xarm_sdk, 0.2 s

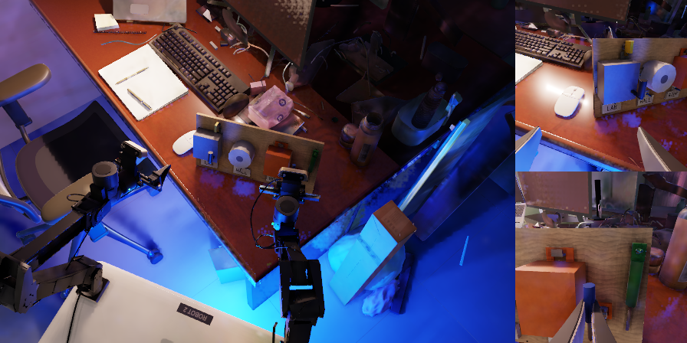R 485 -122 146, 97 21 -12, 20 -98 -3, 10. L 354 249 181, 92 -25 -30, -22 -97 12, 88. Camera -153 -269 1244, 47 19 -86, 37 -93 0
right.set_servo_cartesian([484.9, -122.4, 145.8, -166.3, -83.0, -1.9])
right.set_gripper_position(92)
left.set_servo_cartesian([354.1, 249.2, 181.2, 158.5, -71.0, 7.3])
left.set_gripper_position(848)

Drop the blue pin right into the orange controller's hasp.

right.set_servo_cartesian([503.8, -124.4, 160.7, -90.1, -88.3, -76.4])
right.set_gripper_position(0)
left.set_servo_cartesian([354.0, 249.2, 181.3, 158.5, -71.0, 7.3])
left.set_gripper_position(847)
